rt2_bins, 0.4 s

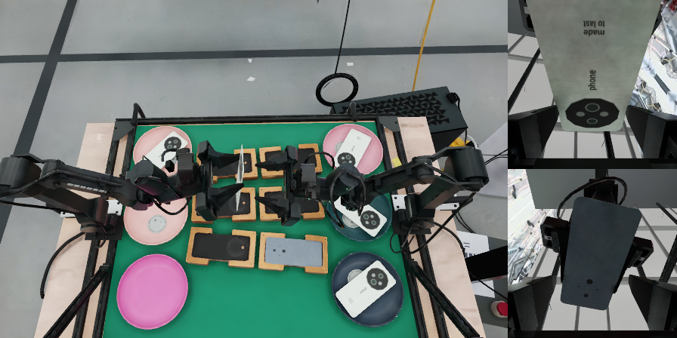R 19 -9 295, 2 95 30, -100 2 1, 79. L 24 37 341, 13 -95 27, 97 7 -21, 73. Camera -274 -6 989, 42 1 -91, -1 -100 -2

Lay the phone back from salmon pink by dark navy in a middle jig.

0 131 132 136 150 126 130 0 128 118 137 105 88 118 149
